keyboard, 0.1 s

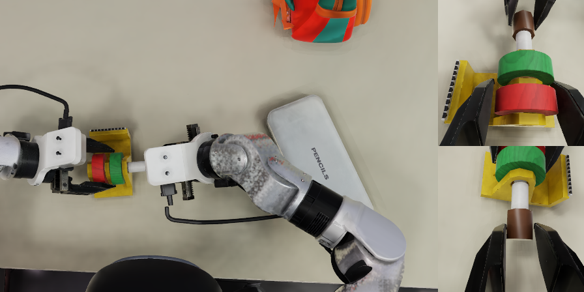R -83 866 225, -73 68 11, -13 -30 95, 21. L -160 869 220, 83 56 4, 6 -3 -100, 46. Camera 913, 0 96 28, 100 0 0

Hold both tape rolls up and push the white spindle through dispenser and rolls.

R> a5 x21 L> x45
